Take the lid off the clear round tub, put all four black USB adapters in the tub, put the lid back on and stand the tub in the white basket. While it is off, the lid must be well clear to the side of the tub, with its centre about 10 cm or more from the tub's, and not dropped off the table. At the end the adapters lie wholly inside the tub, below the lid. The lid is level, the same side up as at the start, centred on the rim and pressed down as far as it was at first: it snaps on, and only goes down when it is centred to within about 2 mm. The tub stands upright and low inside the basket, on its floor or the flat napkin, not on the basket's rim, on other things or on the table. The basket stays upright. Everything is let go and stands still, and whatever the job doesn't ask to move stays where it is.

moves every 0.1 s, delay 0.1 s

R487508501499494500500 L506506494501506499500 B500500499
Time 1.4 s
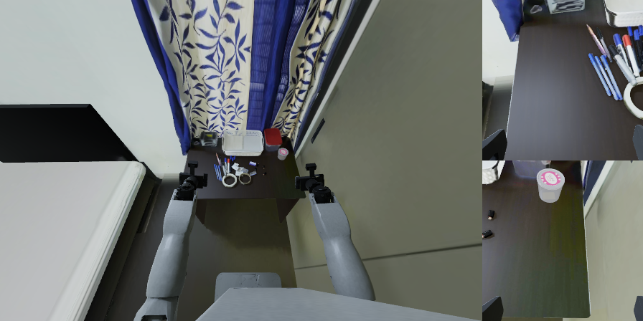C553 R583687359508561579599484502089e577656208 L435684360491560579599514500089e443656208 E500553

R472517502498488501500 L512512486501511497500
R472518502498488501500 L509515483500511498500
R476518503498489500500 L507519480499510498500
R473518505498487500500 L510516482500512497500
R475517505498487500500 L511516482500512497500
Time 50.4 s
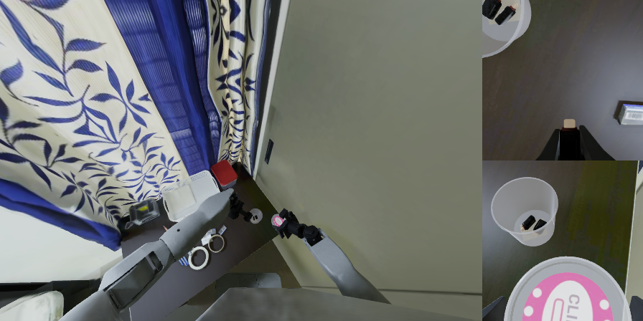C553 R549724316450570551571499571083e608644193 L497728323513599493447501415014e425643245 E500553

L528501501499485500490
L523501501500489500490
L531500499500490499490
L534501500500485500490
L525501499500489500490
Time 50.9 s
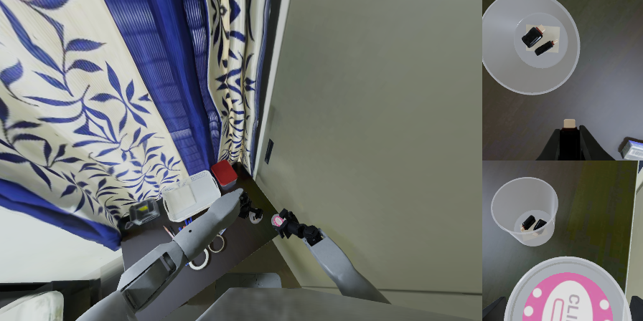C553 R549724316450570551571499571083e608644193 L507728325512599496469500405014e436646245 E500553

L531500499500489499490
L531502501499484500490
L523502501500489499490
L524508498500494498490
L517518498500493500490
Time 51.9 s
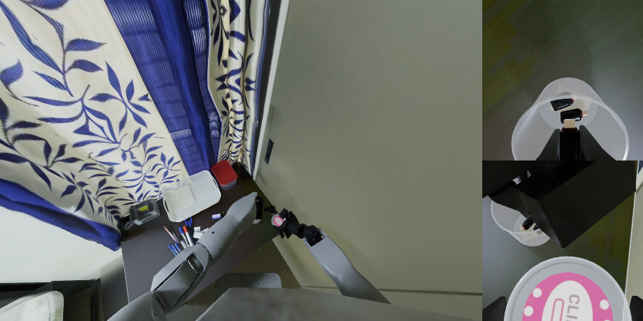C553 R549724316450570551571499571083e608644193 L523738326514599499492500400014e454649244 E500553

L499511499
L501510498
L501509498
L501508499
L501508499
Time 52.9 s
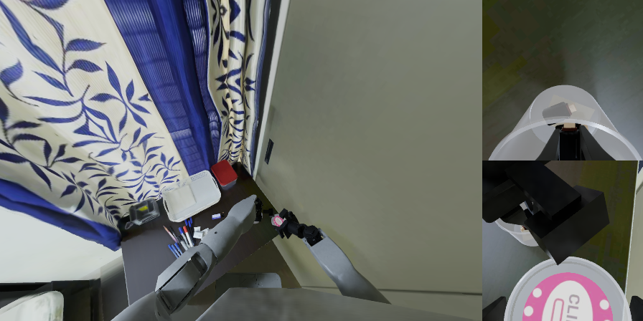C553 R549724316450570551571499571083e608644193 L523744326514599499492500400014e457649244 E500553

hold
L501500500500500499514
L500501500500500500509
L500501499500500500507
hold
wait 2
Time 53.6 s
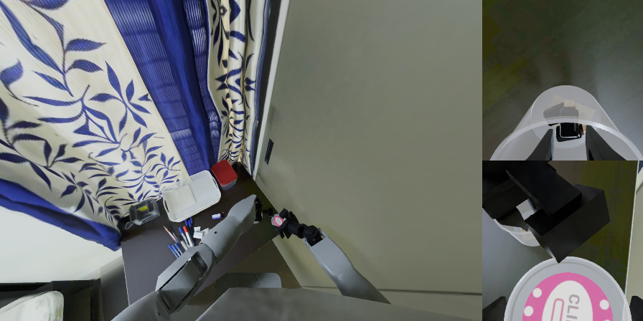C553 R549724316450570551571499571083e608644193 L523744326514599499492500400023e456649244 E500553

L500485500
L500469500
L497461502
L492463502
L477477502501499503524
L464490504501499505524
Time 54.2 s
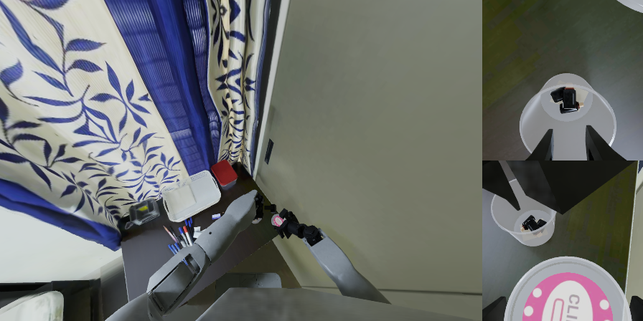C553 R549724316450570551571499571083e608644193 L522728327515599500492501400032e449649243 E500553

L459497504500499506514
L456501503500499506500
L458502504500499505500
L459502503500499505500
L470502503500499504500
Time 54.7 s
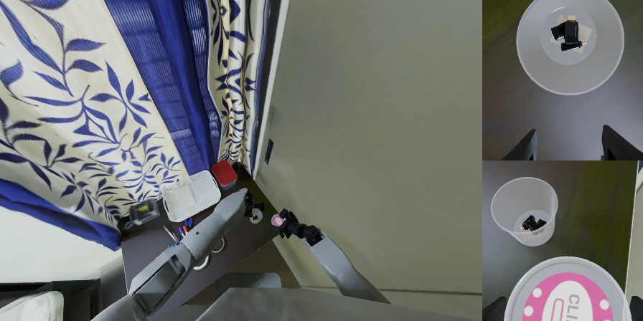C553 R549724316450570551571499571083e608644193 L504728328506600500494500400046e439647243 E500553

L470503503500499504500
L467504503500499504500
L461505503500499505500
L468505502500499504500
L469510501500499504500
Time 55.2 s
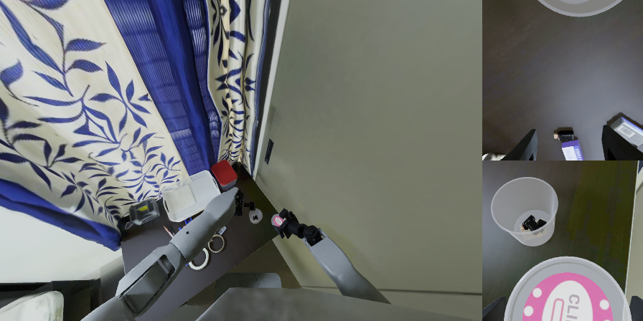C553 R549724316450570551571499571083e608644193 L488729330499600501496501400046e432646243 E500553

L470516500499499504500
L468519500499499505500
L473515500499499504500
L478513501500499503500
L483512501500499503500
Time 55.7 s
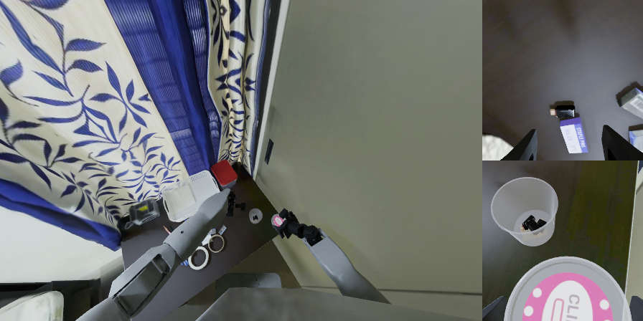C553 R549724316450570551571499571083e608644193 L477736331494600500497500400046e429645243 E500553

L486510501
L488508500
L491507500500500501500
L491506501
L492506500500500502500
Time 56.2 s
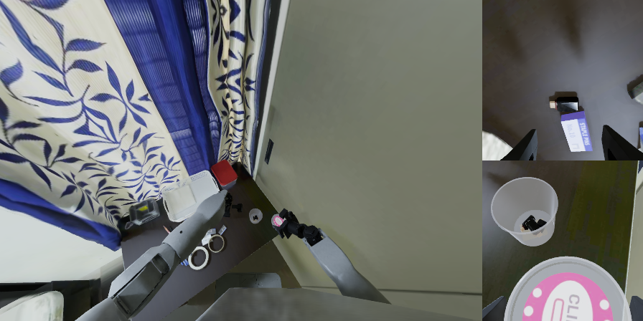C553 R549724316450570551571499571083e608644193 L472740331491600500498500400046e429645243 E500553

L492505500
L492505501
L493504500
L496502500
L498501500
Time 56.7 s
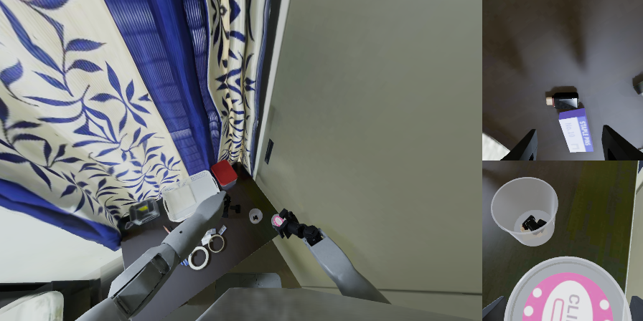C553 R549724316450570551571499571083e608644193 L470742331490600500498500400046e430645243 E500553

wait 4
L502508501500501501500
L504514502
L506511502500502500500
L509509501
L505508501
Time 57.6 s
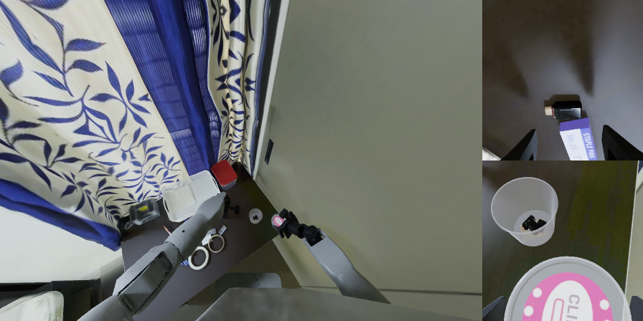C553 R549724316450570551571499571083e608644193 L470747331490599500496500400046e432645244 E500553

L503508502
L502505501
L503504501
L503505501
L503507501
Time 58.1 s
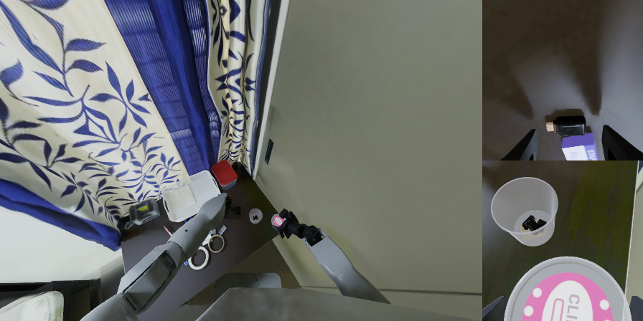C553 R549724316450570551571499571083e608644193 L470750332489599500496500400046e434646245 E500553

L503507501
L503503501500500500461
L503500501500500500461
L503499502500500500475
L502499502500500500479
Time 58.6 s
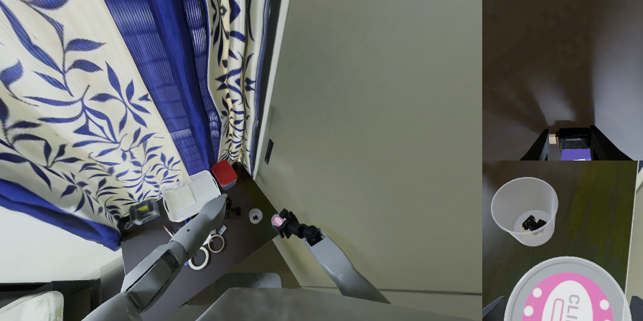C553 R549724316450570551571499571083e608644193 L470752332489599500496500400028e436646245 E500553

L503499501500500499479
L502499501500500499479
hold
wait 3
L510481499500500498490
L517463498500500495490
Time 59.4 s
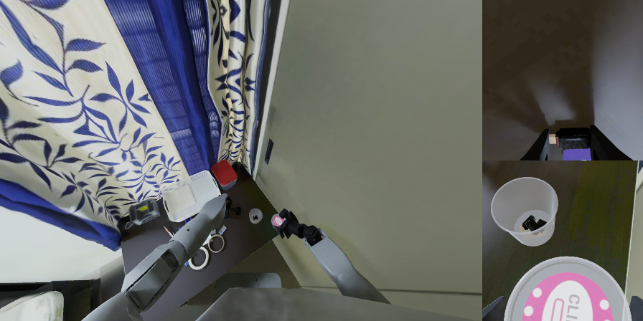C553 R549724316450570551571499571083e608644193 L472750331490600500495499400028e435646245 E500553

L524451498501499493490
L522451497500499493490
L525467494500499495490
L529482493500499496490
L534490491499499495490
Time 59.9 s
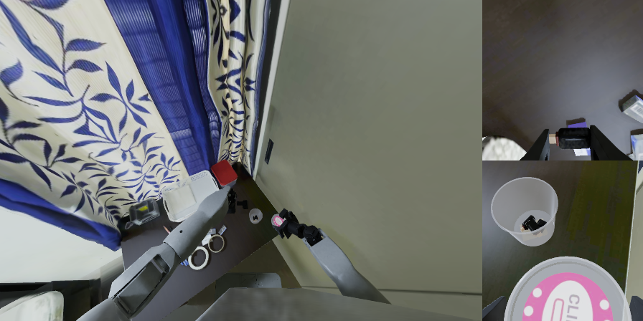C553 R549724316450570551571499571083e608644193 L485729332501600502497502400028e431645243 E500553

L525495491499500496490
L526498493499500497490
L529501494499500497490
L538500494499499496490
L529500494500500497490
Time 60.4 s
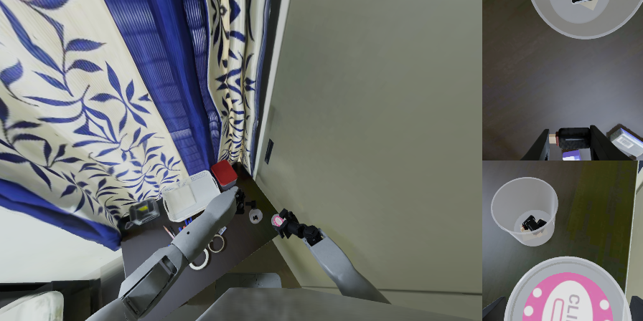C553 R549724316450570551571499571083e608644193 L500728330507600500497500400028e437647242 E500553

L528500495500500497490
L529501495499499497490
L535501494499499496490
L529499495500500496490
L527505495500499497490
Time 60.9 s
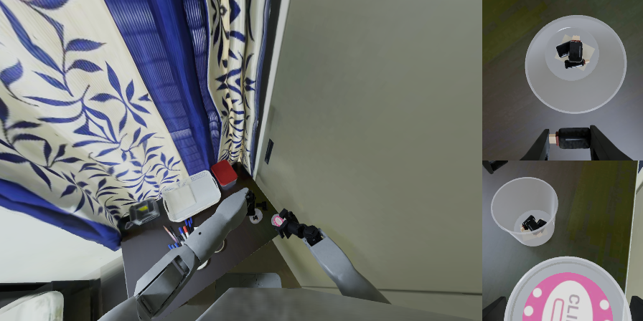C553 R549724316450570551571499571083e608644193 L515727328514599500497500400028e446649242 E500553

L526513494499499497490
L522513493
L514515494
L504519497
L499522497
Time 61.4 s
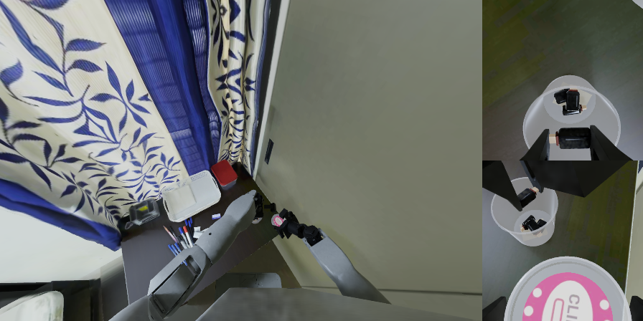C553 R549724316450570551571499571083e608644193 L524733327517599500498500400028e453650242 E500553

L498514498
L500510499
L501509499
L501510499
L499510498
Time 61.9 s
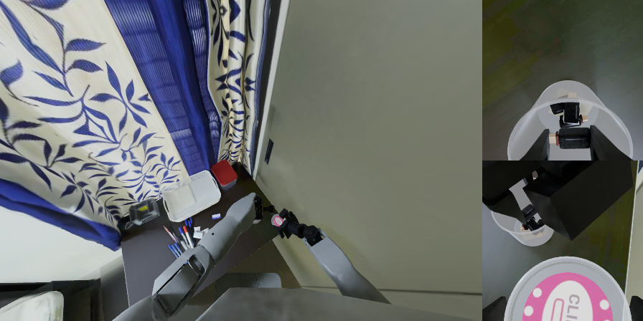C553 R549724316450570551571499571083e608644193 L523739326516599499498500400028e456650242 E500553

L499509499
L499508499
L500508499
L500506500
L500503500
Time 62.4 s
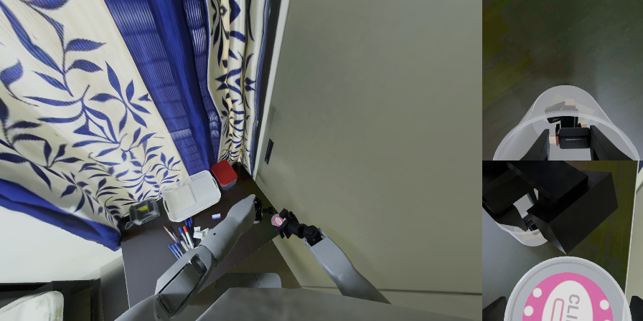C553 R549724316450570551571499571083e608644193 L523743325516599499498499400028e457650242 E500553

hold
hold
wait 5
L499500500501500500514
L499500500500500500509
L499501499500500500508
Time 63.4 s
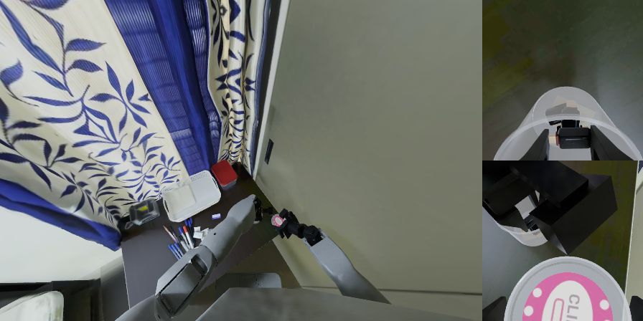C553 R549724316450570551571499571083e608644193 L523743326516599500498500400037e458650243 E500553

hold
hold
hold
L499486499
L499470500
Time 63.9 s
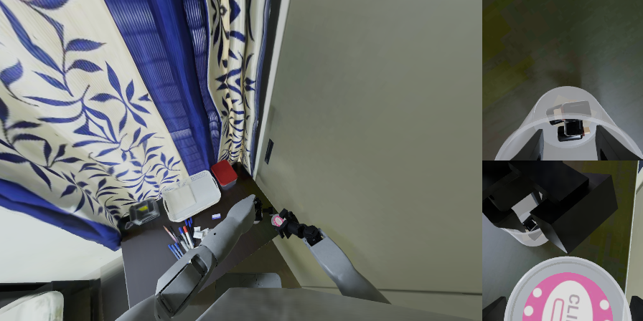C553 R549724316450570551571499571083e608644193 L523742326517599500498500400037e456650242 E500553

L497463500
L494465500
L489477496501496495540
L486488494503493489540
L481500487502491485539
